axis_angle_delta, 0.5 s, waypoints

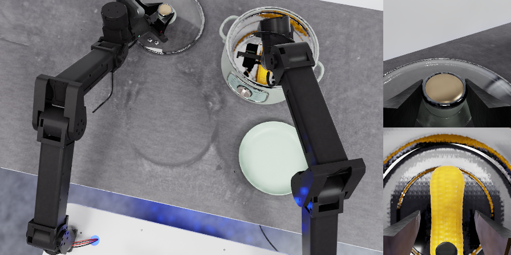R 568 -123 72, 48 -2 -88, -2 -100 0, 60. L 678 192 57, 80 -55 -24, -57 -82 1, 45. Camera 141 3 806, 26 5 -96, 20 -98 0

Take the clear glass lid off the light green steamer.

right position: 0.7 0.0 -1.0; rotation: 0.45 -0.74 0.50 0.5; gripper: 6.0
left position: 0.0 0.0 0.0; gripper: 0.3
